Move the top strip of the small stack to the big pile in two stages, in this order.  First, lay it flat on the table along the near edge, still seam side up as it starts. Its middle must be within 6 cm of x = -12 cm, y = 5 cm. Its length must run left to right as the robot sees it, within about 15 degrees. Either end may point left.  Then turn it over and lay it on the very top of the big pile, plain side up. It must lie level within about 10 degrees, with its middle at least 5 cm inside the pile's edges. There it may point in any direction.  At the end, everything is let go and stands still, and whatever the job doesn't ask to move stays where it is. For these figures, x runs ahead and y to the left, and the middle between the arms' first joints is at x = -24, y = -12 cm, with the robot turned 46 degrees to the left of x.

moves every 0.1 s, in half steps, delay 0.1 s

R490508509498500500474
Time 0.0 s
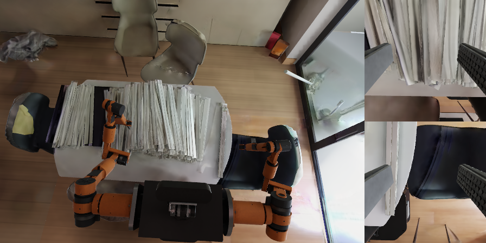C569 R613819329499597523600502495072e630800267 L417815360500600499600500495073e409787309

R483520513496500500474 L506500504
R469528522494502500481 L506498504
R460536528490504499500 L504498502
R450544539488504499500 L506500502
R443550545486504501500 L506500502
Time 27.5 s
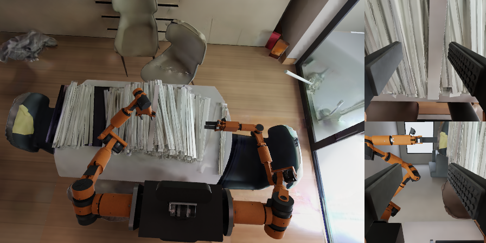C569 R545794357400500505500600499054e640793277 L454807372500600500600500494055e408766329

L493494490e504510494
Le506508496
hold
hold
hold
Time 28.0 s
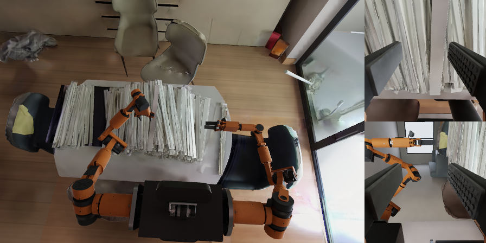C569 R545794357400500505500600499054e640793277 L454806370500600500600500494055e408767328

hold
hold
hold
hold
hold
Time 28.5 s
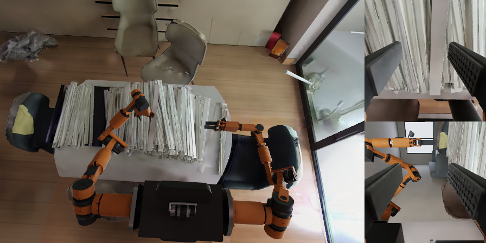C569 R545794357400500505500600499054e640793277 L454806370500600500600500494055e408767328

hold
hold
hold
hold
hold
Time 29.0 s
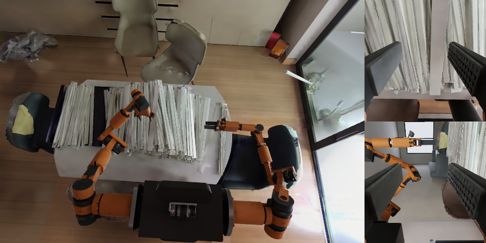C569 R545794357400500505500600499054e640793277 L454806370500600500600500494055e408767328

done
